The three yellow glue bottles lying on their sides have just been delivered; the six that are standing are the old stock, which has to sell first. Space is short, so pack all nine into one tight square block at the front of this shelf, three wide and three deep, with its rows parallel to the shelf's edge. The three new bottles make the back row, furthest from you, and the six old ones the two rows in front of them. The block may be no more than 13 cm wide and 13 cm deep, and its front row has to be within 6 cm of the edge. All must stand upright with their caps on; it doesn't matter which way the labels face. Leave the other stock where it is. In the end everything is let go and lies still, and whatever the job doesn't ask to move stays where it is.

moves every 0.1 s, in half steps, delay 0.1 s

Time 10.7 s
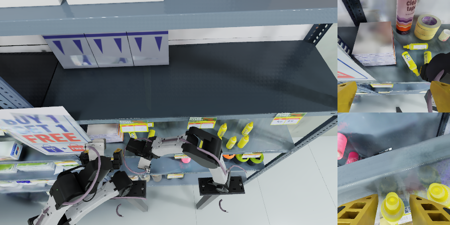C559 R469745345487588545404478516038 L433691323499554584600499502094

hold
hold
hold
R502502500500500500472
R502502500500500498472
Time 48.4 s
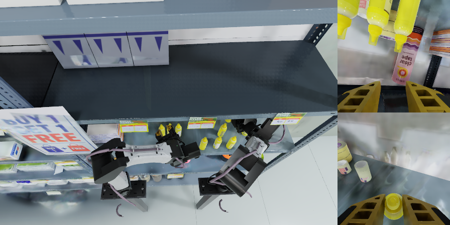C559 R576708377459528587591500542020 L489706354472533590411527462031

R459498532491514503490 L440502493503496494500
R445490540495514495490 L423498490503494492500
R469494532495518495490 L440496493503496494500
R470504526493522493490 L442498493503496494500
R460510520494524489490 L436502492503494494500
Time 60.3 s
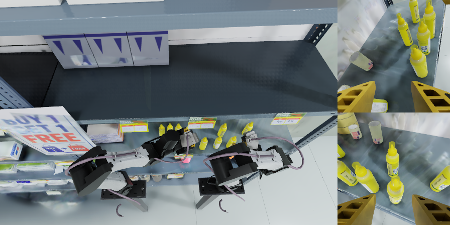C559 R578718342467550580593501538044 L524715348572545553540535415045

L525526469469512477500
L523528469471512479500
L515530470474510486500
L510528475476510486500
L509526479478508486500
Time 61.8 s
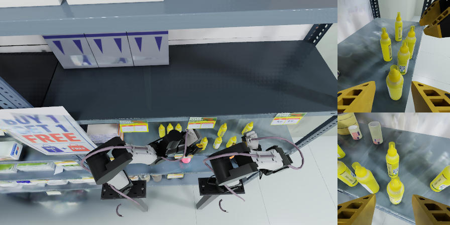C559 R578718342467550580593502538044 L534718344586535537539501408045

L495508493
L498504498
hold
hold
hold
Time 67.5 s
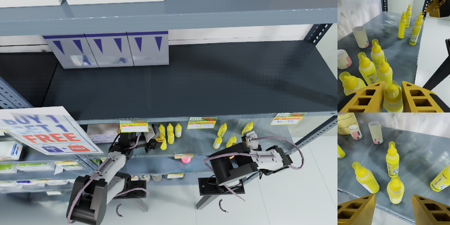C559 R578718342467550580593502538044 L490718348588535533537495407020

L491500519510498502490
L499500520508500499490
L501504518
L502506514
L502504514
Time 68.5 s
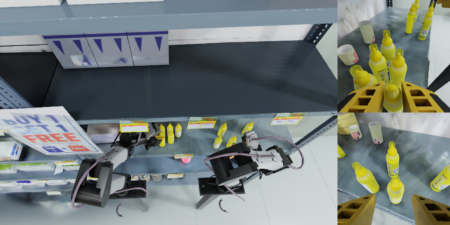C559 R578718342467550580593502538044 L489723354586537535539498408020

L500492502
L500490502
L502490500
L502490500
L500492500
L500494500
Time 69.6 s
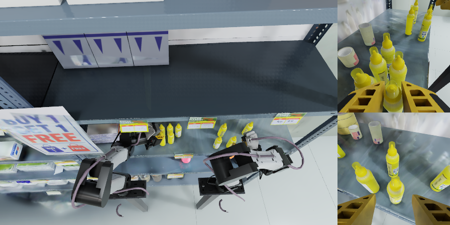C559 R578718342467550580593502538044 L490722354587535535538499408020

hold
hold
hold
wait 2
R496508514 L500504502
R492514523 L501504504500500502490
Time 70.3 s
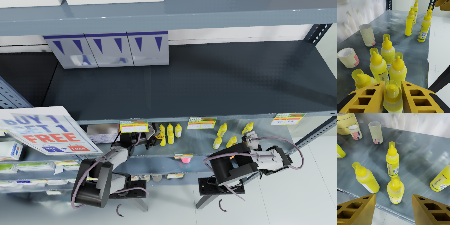C559 R578718342467550580593501538044 L490721354587535535538499407020

R486518526 L501506504
R479516521498504512500 L501508506
R479514517498506514500 L499512504497500504490
R479512515500506512500 L499512504
R482510513500504510500 L499510504
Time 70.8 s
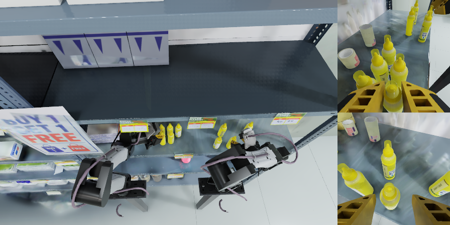C559 R578721347468552579592498539044 L490721355587535535538499407020

R482510513500504510500 L499512504499498506490
R482510513500504510500 L499514504
R483508507498504510500 L499512504
R486506502498502510500 L500512502
R488504500499502508500 L502510502
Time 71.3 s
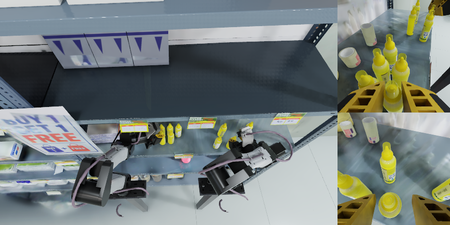C559 R577723350468551580593500538044 L490721355586536536539499408020

R490504500 L502510500
R490504498 L502506500
R492504499
R492502499
R496500499
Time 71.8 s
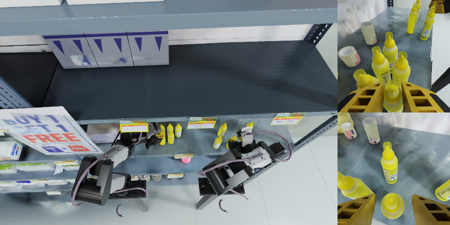C559 R576723350467551579593503537044 L490722355586537536539500408020

R498500500
hold
hold
hold
hold
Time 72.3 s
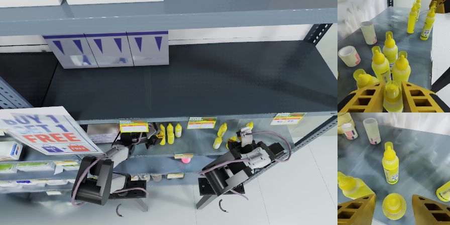C559 R575723350467551579593503537044 L490722355586537536539500408020

R500500500502500498465 L500500500500500500514
R500500500500500498465 L500500500500500500512
R500500500500500500484 L500500500500500500509
R500500500500500500491
R500500500500500500491
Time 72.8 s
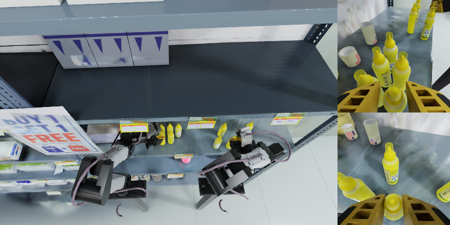C559 R575723350467550580593503537020 L490722355586537536539500408031

R500500500500500500491
R500484500 L496486497
R500468500 L494472497
R514458525506498499490 L471466489
R533448550513498494490 L450466484507500497500
R536448570516498500490 L445474479509502497500
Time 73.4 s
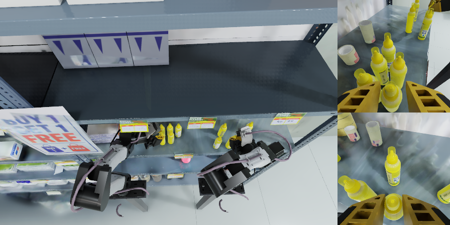C559 R575721351467550580592501538020 L488720354585540535539496408031

R528452577517498511490 L455476477512506498500
R523456576515500519490 L465476478515508496500
R502458577515498523490 L468478475515508496500
R485460581512496524490 L468480473515506496500
R475468571508494528490 L469480475517506497500
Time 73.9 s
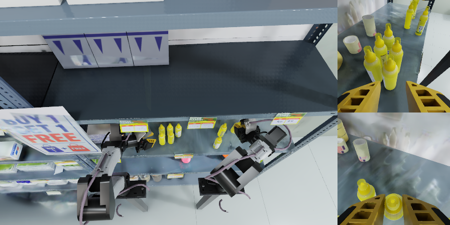C559 R580714367465539585590490542020 L478719348585540534540493409031

R454478551499496530490 L482480487518504499500
R436482537496496528490 L492482497518504499500
R425482529492498523490 L498484498512504498500
R425484513491502517490 L496488499507502497500
R427488501490506511490 L496490499
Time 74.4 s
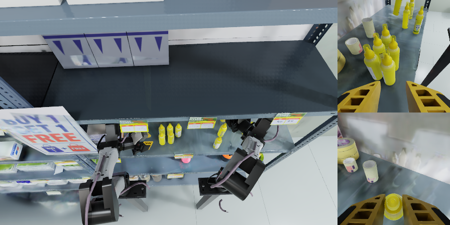C559 R568708377454530583587496550020 L476718346586539534537499407031

R428494495491508507490 L496492499
R460496500491510503490 L498494498
R464502494492512501490 L498496498
R457510487492510501490
R439512478492508499490
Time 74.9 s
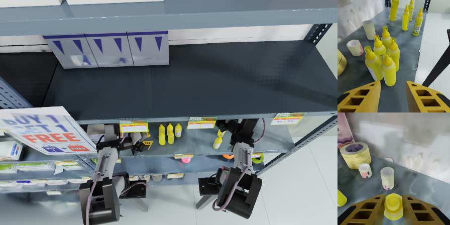C559 R552706375450531581585499552020 L475717346586537535537500407031

R463510488492510499490
R468510487492512499490
R463516480492512499490
R446518471492510499490
R472512486494512499490
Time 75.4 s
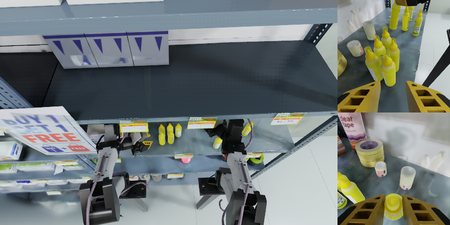C559 R538709368447534578583500556020 L475716346586537535537500407031

R478518484492516497490
R471526477490516496490
R457530465492512497490
R480518483494516497490
R484518483492518497490
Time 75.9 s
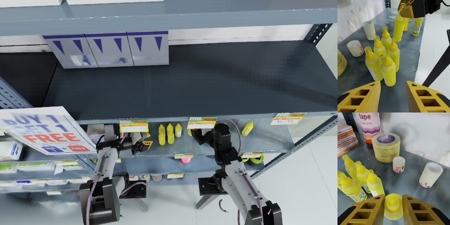C559 R525713360444538573580500561020 L475716346586537535537500407031

R475516476491518495490
R465516466491516495490
R468516475489522492490
R476514486489528490490
R482508497489530490490
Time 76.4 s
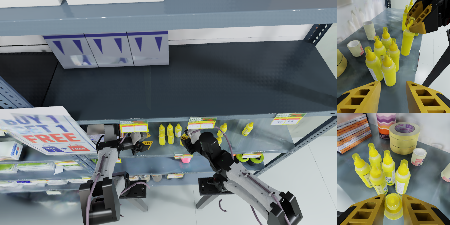C559 R513718350443547568577501564020 L475716346586537535537500407031

R491492509495532495490
R495476532504528503490
R499478542507524505490
R499482542508518503490
R500486536506514501490
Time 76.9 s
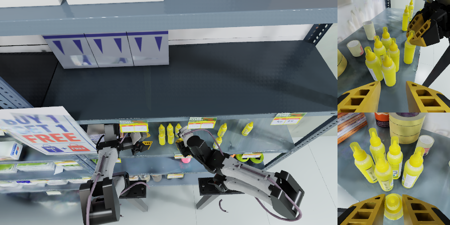C559 R509723349451554568581500558020 L475716346586537535537500407031

R503488535504512501490
R501492533504510501490
R499494530504510499490
R498496528502508498490
R503498523503506496490
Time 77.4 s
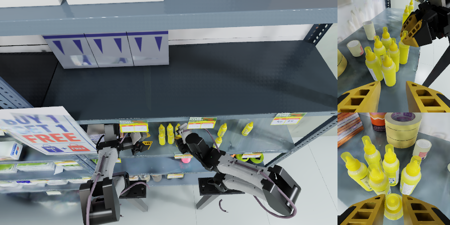C559 R508723353452552571583501556020 L475716346586537535537500407031

R505496517503506496490
R506496513503506496490
R506496513503506496490
R506496513503506496490
R506496513503506496490
R506496513503506496490
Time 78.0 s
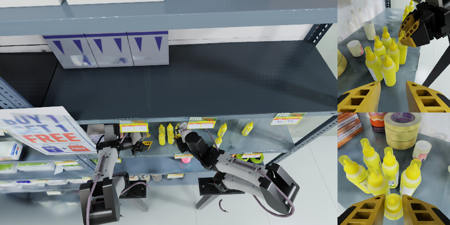C559 R508723354452552571583502555020 L475716346586537535537500407031

R506496511503506496490
R507498509
R505496507
R505498505
R504498503
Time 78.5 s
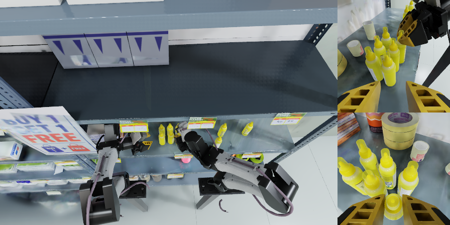C559 R508723355454552572584500554020 L475716346586537535537500407031

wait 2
R496498497
R496498497
R496498497
R496498497
R496498497
R496498497
R496498497
R493500503
R489500506
R489502506
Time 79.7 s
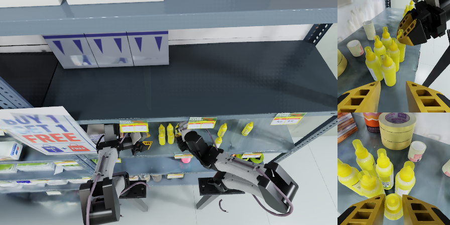C559 R509723356456552573585499553020 L475716346586537535537500407031

R491502505
R496502501
R496502501
R496500499
R496502499
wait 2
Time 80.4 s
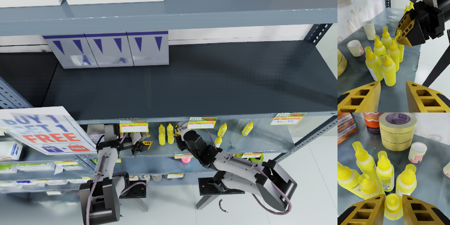C559 R508723357456552573585499553020 L475716346586537535537500407031

hold
hold
R500500500498498500514
R500500500498498500513
R500500500500498500509
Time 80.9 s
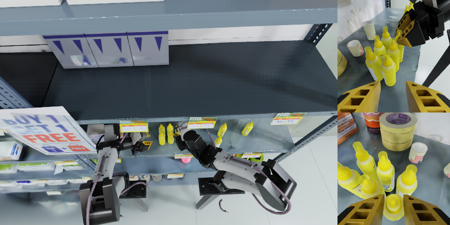C559 R507723357455552573585499553027 L475716346586537535537500407031

hold
hold
hold
R502484498
R503468496
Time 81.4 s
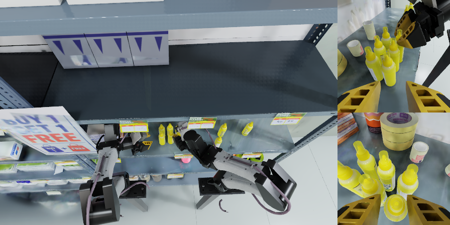C559 R508724356455553572585499553031 L475716346586537535537500407031

R514458478
R523454459505500507500
R546456463506502511500 L515494510505500497500
R564458480508504513500 L527486518511500496500
R558472489506504511500 L533492509505500493500
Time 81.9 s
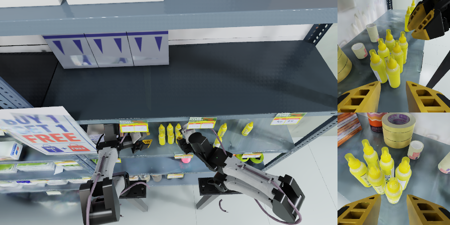C559 R514717351454552572584500554031 L476714349586535538538508408031

R559488499505502507500 L541506498493500491500
R562496504504500503500 L544510501491498491500
R562500508502500500500 L544508501491498491500
R556496507502496500500 L551510500492496489500
R553490508502494500500 L559512501494494489500
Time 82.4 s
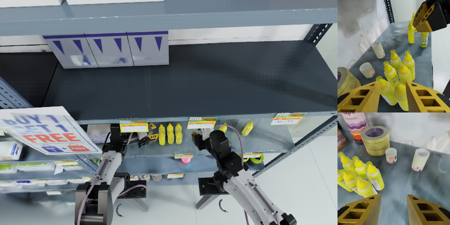C559 R531711354461546580591503542031 L484708353588524540536521409031

R540482506504492501500 L553520500489492490500
R534472505508490501505 L557524495485488492505
R536474506508490501505 L566522490487486492505
R545480509504494501500 L575520489489484492500
R547486507504494501500 L571528487484480498500
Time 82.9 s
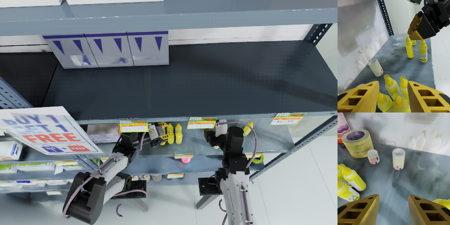C559 R547708357469545583594503534036 L499704351591514539535526410035

R552488506506494501500 L567536486482476501500
R554492504506494501500 L565532484486474502500
R526492502506488501500 L537528498488474502500
R526498502506488501507 L538526504485472506507
R540506502506490501507 L552518502483472505507
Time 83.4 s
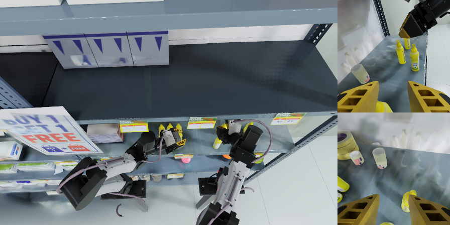C559 R561708359474545585596504527037 L514707345589517543539521410037

R562514502504496501500 L574516495481474507500
R536508502506492499500 L548508505487476504500
R536498500509492495500 L545510509485474504500
R549494497507494493500 L556516507481474507500
R567496498505498493500 L575520498478476509500
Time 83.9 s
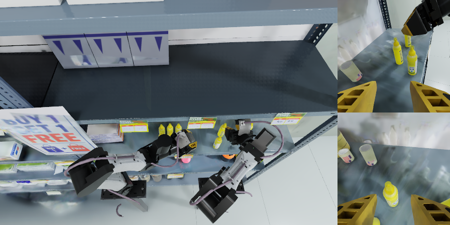C559 R573711359476546586597506524042 L527710343583526549546515413042

R542500501505496493500 L552512502485478504500
R543500499505496493500 L550514504483476503500
R553500496505498493500 L557520501481474507500
R567504496503500492500 L569522497479476507500
R547504497503498492500 L553514498485478504500
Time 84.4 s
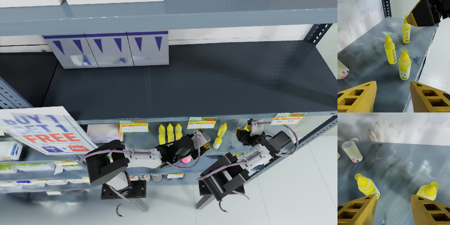C559 R587713358481548586598506519042 L541714342576539552554508416042

R534506503503494494500 L536514504488480502500
R527508508503494496500 L528516504488482502500
R525512510500494498500 L526518504490484502500
R521510511 L524516502491486503500
R521506511 L520514499492488501500
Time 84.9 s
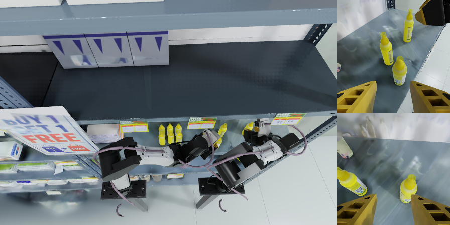C559 R596716359481550585598504519042 L548716344569547555561503421042

R517506509500498498500 L517512497494490501500
R515506506 L515514496494490501500
R515506506 L515514494495492503500
R516510504 L517516495495492503500
R514508504498498498500 L515514494496492501500
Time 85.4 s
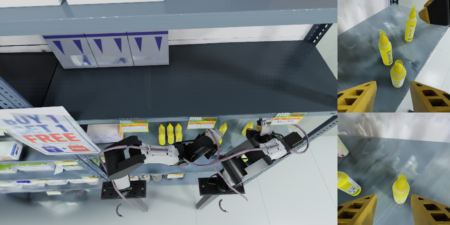C559 R599717360481550584598503520042 L551717344566550557565501424042

R510506504 L511512494498494502500
R506502503 L507512495
L505510493
L505510493
L503510492
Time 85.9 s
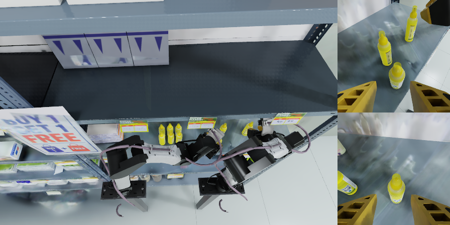C559 R601718360481551584598502521042 L552717345564551557566499425042

L505510493
L503510494
L500506498
hold
hold
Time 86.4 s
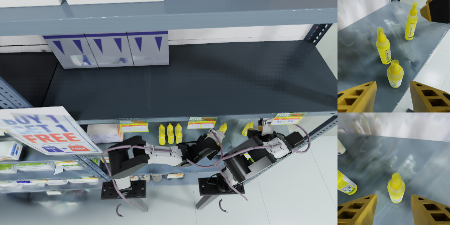C559 R601718360481551584598502521042 L553719344563552558567500426042

hold
hold
L513508508
L524514516
L527516520
L523512522
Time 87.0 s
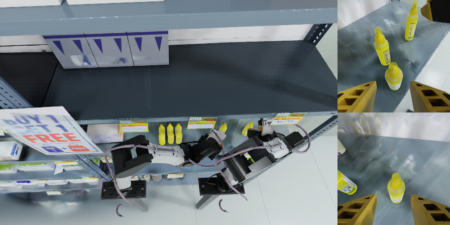C559 R601718361481551584598502521042 L555720345563552558567501426042

L519506519
L517504519
L513504520
L511504522
L511504522
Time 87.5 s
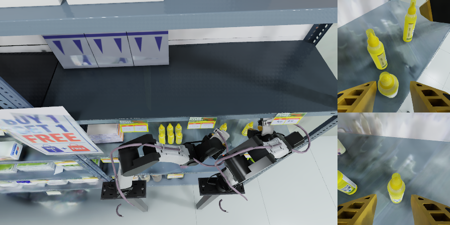C559 R601718361481551584598502521042 L559723346563552558567500426042

L511504522
L505502517
L501500516
L500498514
L500498514
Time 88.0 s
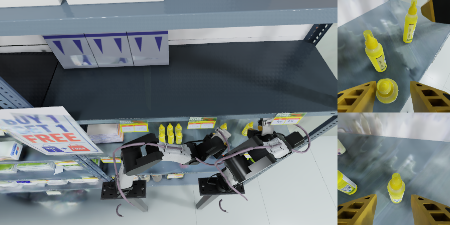C559 R601718361481551584598502521042 L561724347563552558567500426042

L498498514
L498498514
L498498510
L501500504
hold
hold
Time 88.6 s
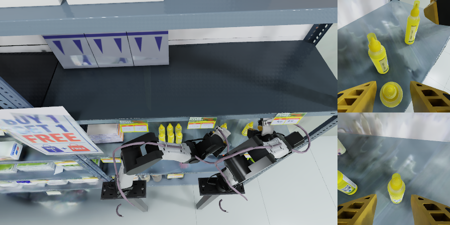C559 R601718361481551584598502521042 L561723349563552558567500426042

hold
hold
hold
L500500502500500500468
L500500502500500500468
L500500500500500500484
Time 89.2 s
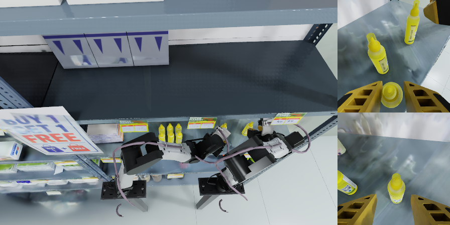C559 R601718361481551584598502521042 L561723349564552557567500426022

L500500500500500500492
L500500498500500500492
L500500500500500500492
L500484498
L500468498
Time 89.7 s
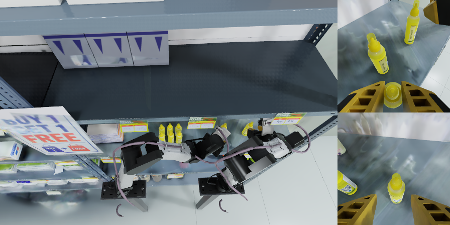C559 R601718361481551584598502521042 L561723349564552557567500426019

L474456498498492498490
L450446496499486496490
L424440492499478494490
L406446491499470492490
L399458488497468493490
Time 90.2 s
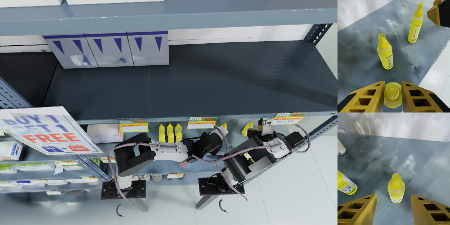C559 R601718361481551584598502521042 L554718348560554559570501429019

L425474490497474495490
L425478490499474494490
L417482485499472494490
L398486480499470496490
L424482482499476494490
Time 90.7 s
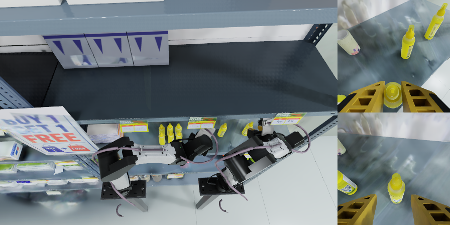C559 R601718361481551584598502521042 L539715348550556567580500440019

L424482484499476494490
L414490481499474496490
L400494478501472496490
L424490484503476492490
L421494488503476494490
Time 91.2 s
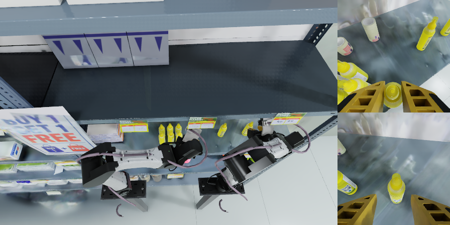C559 R601718361481551584598502521042 L524713345540557572588498452019

L411502486503476496490
L397506486502474498490
L421500490505478497490
L422502492507478497490
L414510491507476497490
